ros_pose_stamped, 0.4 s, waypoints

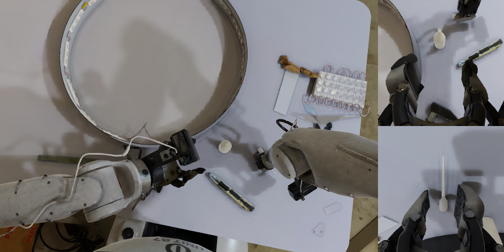R 331 -203 13, 3 3 -100, -67 74 0, 36. L 283 2 156, 45 -68 -58, -83 -55 1, 59. Camera 220 3 897, 18 3 -98, 19 -98 0
right_pose: {position: {x: 0.3313, y: -0.2029, z: 0.0130}, orientation: {x: -0.360, y: 0.933, z: 0.008, w: 0.017}}
right_gripper: {position: 0.0362}
left_pose: {position: {x: 0.2827, y: 0.0017, z: 0.1560}, orientation: {x: 0.785, y: -0.418, z: 0.401, w: 0.218}}
left_gripper: {position: 0.0588}

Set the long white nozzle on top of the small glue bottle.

right_pose: {position: {x: 0.3309, y: -0.2019, z: 0.0124}, orientation: {x: -0.359, y: 0.933, z: 0.006, w: 0.016}}
right_gripper: {position: 0.0000}
left_pose: {position: {x: 0.2829, y: 0.0020, z: 0.1559}, orientation: {x: 0.784, y: -0.419, z: 0.402, w: 0.218}}
left_gripper: {position: 0.0600}
